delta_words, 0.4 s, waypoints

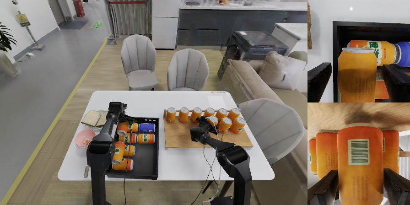R 389 760 575, 70 33 64, -67 -2 74, 66. L -193 782 578, 1 97 24, 100 0 -5, 83. Camera 895, 1 71 70, 100 -1 0

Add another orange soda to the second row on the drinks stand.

R right 3 down 6 tipaway 0 close 41 L right 1 down 12 away 3 tipnear 1
